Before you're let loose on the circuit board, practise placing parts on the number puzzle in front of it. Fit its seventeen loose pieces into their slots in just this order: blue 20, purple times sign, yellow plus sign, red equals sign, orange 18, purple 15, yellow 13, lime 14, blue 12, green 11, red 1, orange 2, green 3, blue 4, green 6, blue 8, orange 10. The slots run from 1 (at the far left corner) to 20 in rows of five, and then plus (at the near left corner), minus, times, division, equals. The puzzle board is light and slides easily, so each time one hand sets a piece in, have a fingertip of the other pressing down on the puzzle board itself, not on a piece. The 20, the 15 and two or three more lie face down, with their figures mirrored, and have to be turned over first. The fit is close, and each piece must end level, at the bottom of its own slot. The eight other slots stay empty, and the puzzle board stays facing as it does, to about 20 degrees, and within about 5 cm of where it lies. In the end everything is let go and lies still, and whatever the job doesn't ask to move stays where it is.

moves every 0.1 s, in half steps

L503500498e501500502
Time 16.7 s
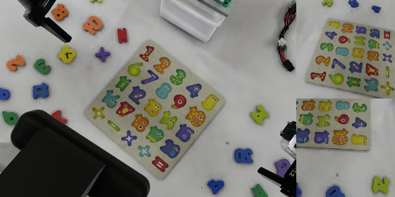C580 R558663254451578539560498580086e566628171 L472658312569558457454490412086e390626288

L513504494503506501500e507500507
L528506485506514501500e517500515
L542508481510518501500e525498525
L551512475513524501500e531494530
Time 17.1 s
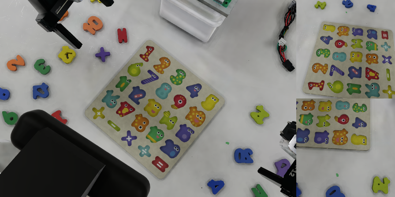C580 R558663254451578539560498580086e566628171 L478659309564560453445494417086e394626291

L557514467518530503500e537492536
L561516462521532503500e543488539
L558518457524536504500e547484541
L555520456527540505500e554480544
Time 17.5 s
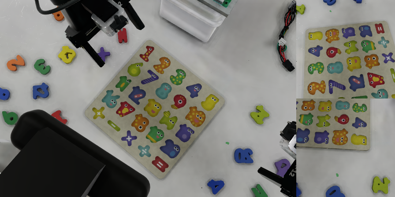C580 R558663254451578539560498580086e566628171 L490663300551569448427503432086e403623299

L551522456529542505500e556474545
L543526459532544506500e556468545
L531530466534546505500e557464542
L522532475536544505500e555458539
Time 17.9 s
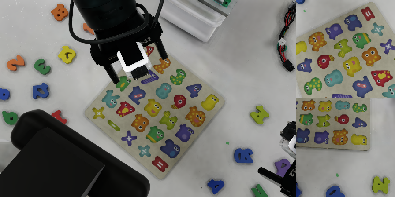C580 R558663254451578539560498580086e566628171 L498669292532582452409512460086e414617308

L512534485538544507500e553454535
L504534495538544507500e551452532
L495532508538540507500e546448528
L488530519538538507500e541448524
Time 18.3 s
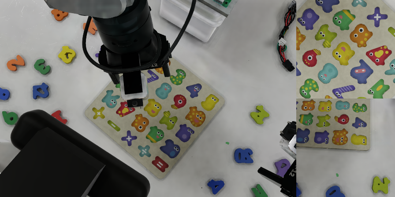C580 R558663254451578539560498580086e566628171 L498676291515594468401513492086e424607314

L483526530536536508500e537448522
L482522535533534508500e534450516
L481516541530530507500e530452514
L479512542526526507500e524456511
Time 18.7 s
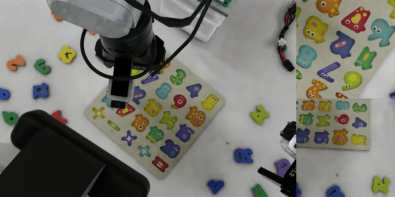C580 R558663254451578539560498580086e566628171 L493681298504599487402507517086e431598317

L481508541523522507500e519462507
L485506536520516506500e515470505
L489502528514512503500e511478503
L495500518508508502500e506486501
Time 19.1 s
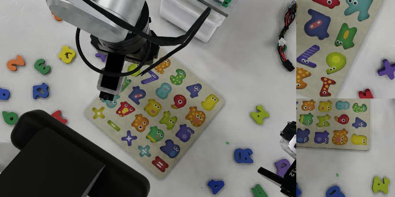C580 R558663254451578539560498580086e566628171 L490682303500600498404500528086e433592318

L498500508e503494501
hold
hold
hold
hold
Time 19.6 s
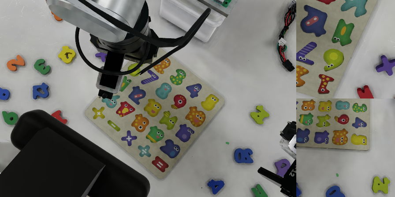C580 R558663254451578539560498580086e566628171 L490682304500600500404500529086e434592318

R497500502e501500502
R488500510502494499500e504500510
R476500522503488498500e508502521
R465500534505482497500e511500533
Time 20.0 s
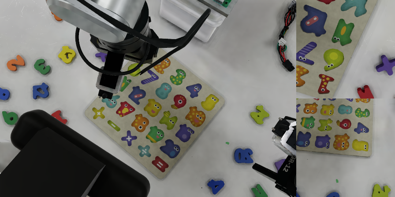C580 R554663257449577538555496583086e567628174 L490682304500600500404500529086e434592318

R453500541507478496500e514500541
R445502544506472494500e516498549
R436502545506468491500e519494557
R429502545508466490500e519490561
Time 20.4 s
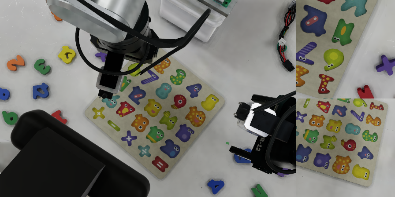C580 R542664266446578530537490592086e570627185 L490682304500600500404500529086e434592318

R426504540509462487500e518486567
R424506533507458484500e519482571
R425508528507458481500e518476574
R433512521507458481500e517470572
